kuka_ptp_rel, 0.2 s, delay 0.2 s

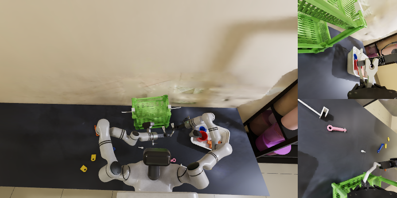R joints 40 73 -94 -73 -79 -92 13, 356 -161 234, 2 63 -78, -14 77 62, 5. L joints -76 -73 157 118 156 27 42, 301 -115 255, 28 -77 -57, -19 -63 75, 8. Camera -126 14 1422, 54 2 -84, 3 -100 -1

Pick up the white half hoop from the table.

R: PTP_REL {A1 0.00, A2 0.02, A3 0.04, A4 0.00, A5 -0.07, A6 -0.03, A7 0.01}
R: GRIP(17.4)
L: GRIP(0.0)
